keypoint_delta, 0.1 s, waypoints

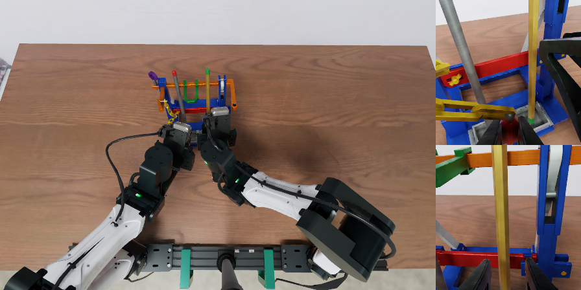R -11 634 314, -17 22 96, 98 7 16, 26. L -79 651 263, 32 40 86, 94 -2 -34, 12. Camera 796, 1 94 34, 100 -1 0

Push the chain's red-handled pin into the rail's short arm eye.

R547484471476508488483506499 L518461499482492511504491501
